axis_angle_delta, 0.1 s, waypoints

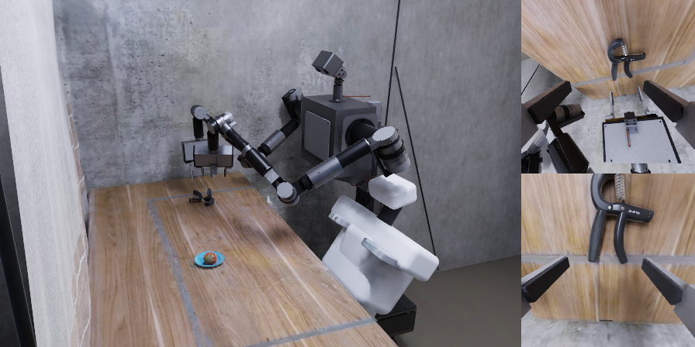R 536 -221 94, -2 7 -100, 100 -2 -2, 82. L 522 -57 158, -14 -56 -82, 96 -28 3, 82. Camera 951 1677 809, -32 -88 -34, -94 34 0

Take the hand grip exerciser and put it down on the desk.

done
